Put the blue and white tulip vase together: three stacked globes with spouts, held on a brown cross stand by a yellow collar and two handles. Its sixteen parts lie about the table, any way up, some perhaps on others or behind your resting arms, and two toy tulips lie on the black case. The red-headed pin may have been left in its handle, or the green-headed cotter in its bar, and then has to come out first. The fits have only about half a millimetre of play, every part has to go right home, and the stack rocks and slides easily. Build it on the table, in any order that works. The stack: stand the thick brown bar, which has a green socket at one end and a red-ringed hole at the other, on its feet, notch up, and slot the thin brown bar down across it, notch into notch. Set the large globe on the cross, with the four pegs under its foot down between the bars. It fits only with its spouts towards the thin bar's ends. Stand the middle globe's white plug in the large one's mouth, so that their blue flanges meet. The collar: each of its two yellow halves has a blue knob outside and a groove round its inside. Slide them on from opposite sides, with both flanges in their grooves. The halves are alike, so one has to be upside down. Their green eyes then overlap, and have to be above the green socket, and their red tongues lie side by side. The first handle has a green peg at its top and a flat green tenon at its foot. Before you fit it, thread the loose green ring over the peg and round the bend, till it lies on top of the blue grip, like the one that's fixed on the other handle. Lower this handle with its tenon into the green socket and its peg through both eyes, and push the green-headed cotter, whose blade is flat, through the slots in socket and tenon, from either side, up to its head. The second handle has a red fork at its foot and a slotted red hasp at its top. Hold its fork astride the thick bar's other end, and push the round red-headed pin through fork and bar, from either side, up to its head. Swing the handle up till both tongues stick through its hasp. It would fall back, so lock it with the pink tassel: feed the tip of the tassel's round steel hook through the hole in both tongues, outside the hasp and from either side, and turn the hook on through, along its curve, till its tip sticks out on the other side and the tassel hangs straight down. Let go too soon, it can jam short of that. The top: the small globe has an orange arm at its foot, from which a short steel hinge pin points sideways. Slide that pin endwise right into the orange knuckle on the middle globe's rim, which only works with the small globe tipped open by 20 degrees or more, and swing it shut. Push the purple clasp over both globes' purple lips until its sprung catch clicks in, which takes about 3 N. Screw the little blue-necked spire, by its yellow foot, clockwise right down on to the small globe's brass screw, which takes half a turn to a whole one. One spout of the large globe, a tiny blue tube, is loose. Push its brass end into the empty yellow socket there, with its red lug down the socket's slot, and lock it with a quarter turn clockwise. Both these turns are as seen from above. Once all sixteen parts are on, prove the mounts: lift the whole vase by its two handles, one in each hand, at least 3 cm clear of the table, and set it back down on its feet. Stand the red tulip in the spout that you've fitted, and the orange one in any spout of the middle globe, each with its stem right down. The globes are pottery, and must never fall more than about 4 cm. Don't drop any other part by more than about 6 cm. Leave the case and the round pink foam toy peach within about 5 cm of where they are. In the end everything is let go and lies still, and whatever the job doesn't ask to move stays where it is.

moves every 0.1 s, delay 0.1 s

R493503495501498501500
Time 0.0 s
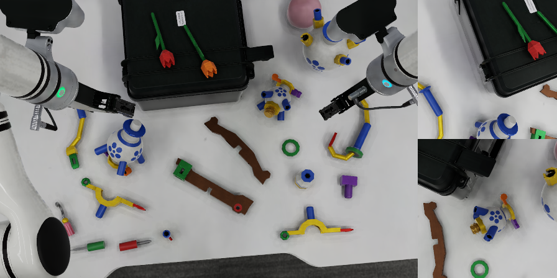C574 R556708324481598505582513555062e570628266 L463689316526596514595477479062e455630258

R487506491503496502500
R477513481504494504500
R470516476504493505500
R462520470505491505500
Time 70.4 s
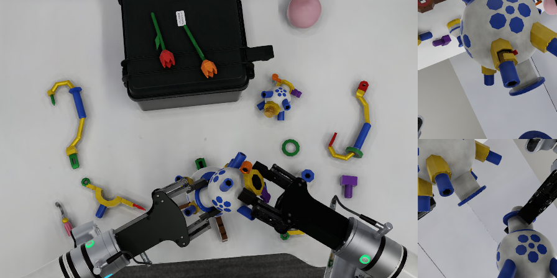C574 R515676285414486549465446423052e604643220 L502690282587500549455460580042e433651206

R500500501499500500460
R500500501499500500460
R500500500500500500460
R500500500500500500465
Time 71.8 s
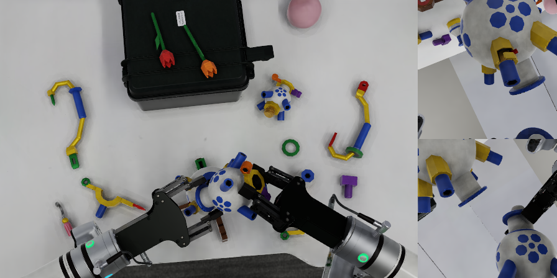C574 R515676286414487549465446424036e604644220 L502689282587500549455461580051e433651206

L485502494
L483502493
L481502492
L480502491
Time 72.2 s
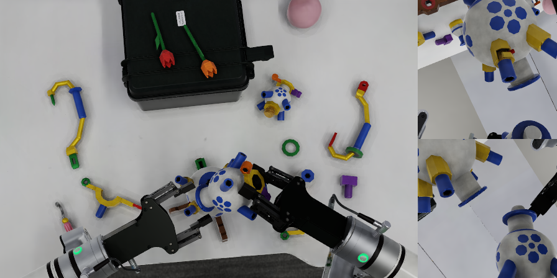C574 R515676286414487549465446424036e604644220 L497689279587499548455461580051e431651205

L486501499496499500500
L492499507492498499500
L494497513488498499500e486494495
L493497515485498499500e483492496
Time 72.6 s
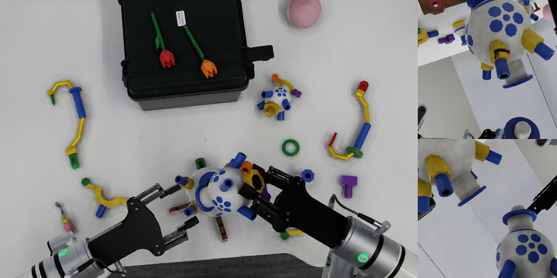C574 R514676286414487549465446424036e604644220 L493688280587502549453469583051e428649203

L491495519482496498500
L490495521480495498500
L489495523479495498500
L489494524478495497500
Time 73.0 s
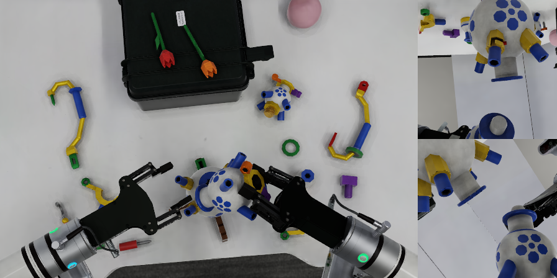C574 R514676285414486549465446424036e604644220 L490685288585511552448497585051e421646202

L490493523479494497500
L490493522481494498500
L491495520483494498500
L492495519485494498500
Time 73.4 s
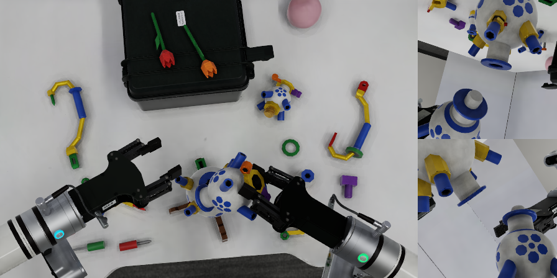C574 R514676285414486549465446424036e604644220 L486682296582521554442527577051e413641205

L493496515488495498500
L494496513490496499500
L495498510492497499500
L495498509494498500500e496496505
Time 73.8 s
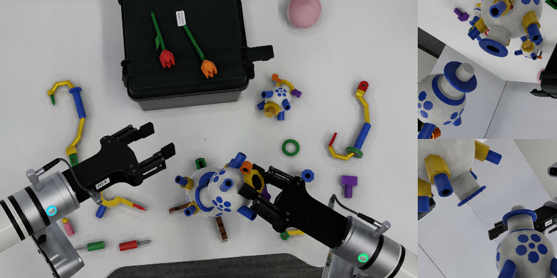C574 R514676285414486549465446424036e604643220 L484680302579527555439543567051e407637209

R498499501501500495490 L496500505497498500500
R495498502502499490490 L498500502
R494498503503499484490
R493499505504499480490
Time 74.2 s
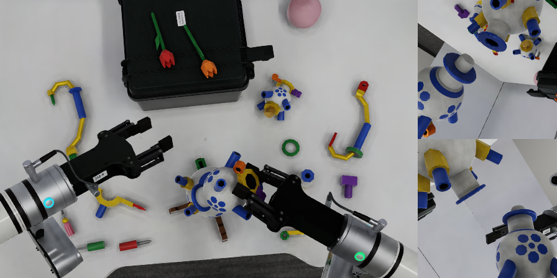C574 R512675286413493548461451422036e608640220 L483680304579528555438546564051e407636210

R491497505505496476490
R490497506506495473490
R489495507507493472490
R488497505507492473490
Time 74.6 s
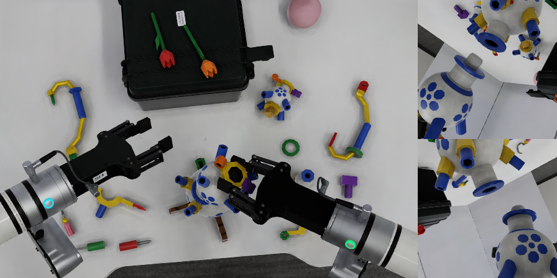C574 R507673287412518544453472416036e617631225 L483680304578529555438546564051e407636209

R490499506507491476490
R490500506506491479490
R492503508505492482490
R493504507505493485490
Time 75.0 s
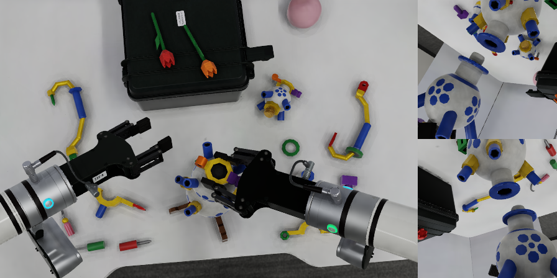C574 R502674288416542536458493410036e618620241 L483680304578529555438546564051e407636209

R497510506504496492490
R499513504502499497490
R502512502
R501504501
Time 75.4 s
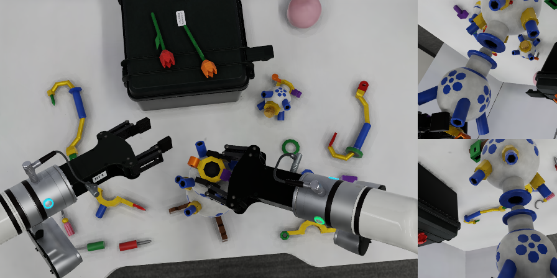C574 R500677289419549533462500407036e615616249 L483680304578529555438546564051e407636209

R502501502
R502501502
R502501503
R501501503
R501501502
R501501502
R502501502
R502501502
R502500502
R502500502
R502500502
R502501504
R502502504
R501502504
R500501502
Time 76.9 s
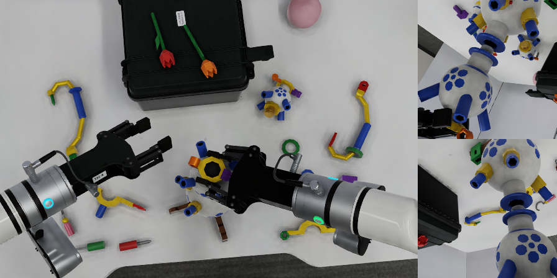C574 R500678290419549533462500408036e615617249 L483680304578529555438546564051e407636209

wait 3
R500501501
R500502500
hold
hold
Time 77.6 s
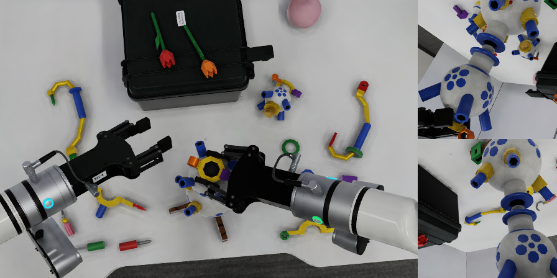C574 R500678290419549533462500408036e615617249 L483680304578529555438546564051e407636209

hold
R501501501
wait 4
R501500500
R501502500
R500505500
R500506499
R499505498
R500505499
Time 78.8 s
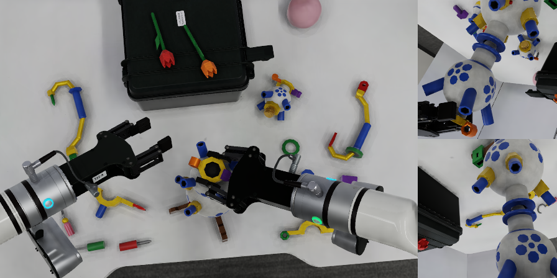C574 R500680290420549534462501408036e614618248 L483680304578529555438546564051e407636209

R500505500
R500505500
R499505499
R499503499
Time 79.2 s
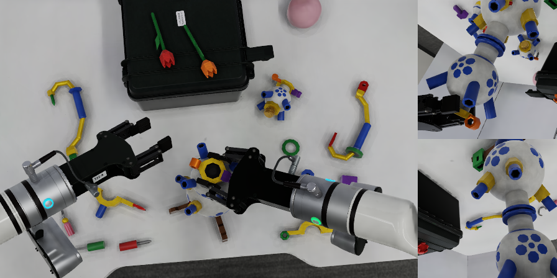C574 R500682290420549534462501408036e614619248 L483680304578529555438546564051e407636209

hold
hold
hold
R500501500500499500516 L494502499498500503500
R500501500500499500516 L487503498496501505500
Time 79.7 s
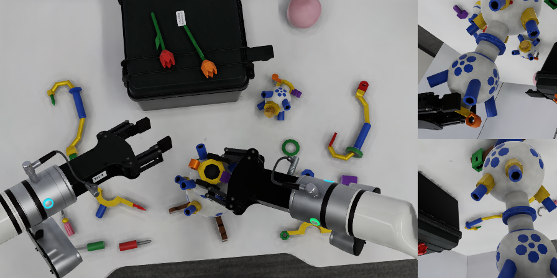C574 R500683290419549533462500408036e614620248 L482680303578529555438546563051e406635210

R501501500500500499514 L478505496495501509500
L473507495493501511500
R506496497 L467511493492502514500
R511493495 L463512493491502516500
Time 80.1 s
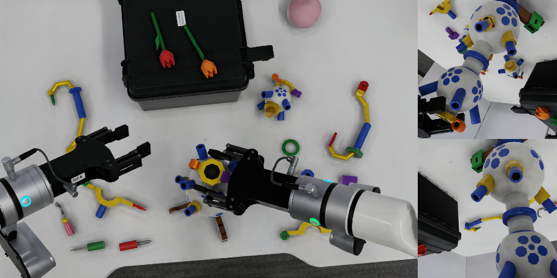C574 R500683290419549533462501407050e614619248 L473683301574544551433545559051e399626212

R517490494 L462514492491502517500
R519489493 L463516491491502518500
R513493496 L467520489491502518500
R506498500 L471522488491502519500
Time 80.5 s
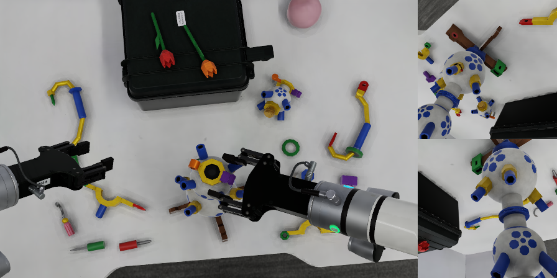C574 R506679287419549533462501407050e618615245 L458690297562567541424537554051e392610218

R501499501 L474527486494501519472
L475530485498500518472e501479516
L482535483502498516482e504487516
L493531483504499512500
